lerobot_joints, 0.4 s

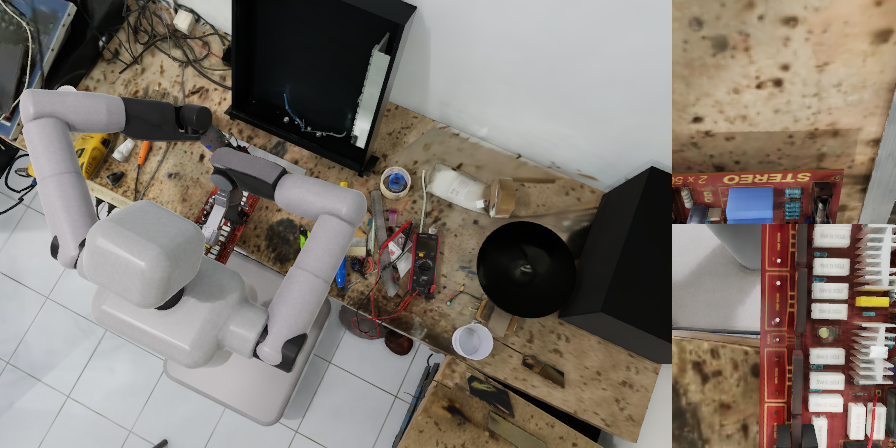R joints 87 2 -113 -90 11 -8 68, 234 78 72, -24 0 -97, -2 100 0, 6. L joints -99 45 130 -96 125 -19 35, 387 119 77, 1 -45 -90, 100 1 0, 36. Camera 18 -335 1482, 23 11 -97, 42 -91 0
{"right_j1.pos": 87.3, "right_j2.pos": 2.1, "right_j3.pos": -112.7, "right_j4.pos": -90.1, "right_j5.pos": 10.7, "right_j6.pos": -7.7, "right_j7.pos": 68.4, "right_grip.pos": 9, "left_j1.pos": -98.9, "left_j2.pos": 44.8, "left_j3.pos": 129.9, "left_j4.pos": -96.5, "left_j5.pos": 125.5, "left_j6.pos": -18.7, "left_j7.pos": 34.5, "left_grip.pos": 51}

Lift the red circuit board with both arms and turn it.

{"right_j1.pos": 90.8, "right_j2.pos": -1.0, "right_j3.pos": -116.1, "right_j4.pos": -84.4, "right_j5.pos": 7.3, "right_j6.pos": -30.2, "right_j7.pos": 68.5, "right_grip.pos": 0, "left_j1.pos": -96.9, "left_j2.pos": 56.3, "left_j3.pos": 126.7, "left_j4.pos": -105.0, "left_j5.pos": 116.0, "left_j6.pos": -29.3, "left_j7.pos": 20.0, "left_grip.pos": 27}
